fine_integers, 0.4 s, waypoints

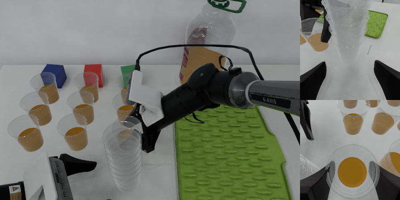R 374 68 50, 3 71 -70, 100 -4 -1, 58. L 251 124 51, 41 -80 -44, -89 -46 0, 82. Camera 27 19 511, 70 0 -71, 0 -100 0
37414,6790,4961,-17973,-17152,-7490,5784,25070,12372,5068,19455,-11849,12147,8151

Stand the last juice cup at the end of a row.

37426,6809,4672,-17856,-17264,-7568,5472,25068,12372,5067,19455,-11850,12147,8210
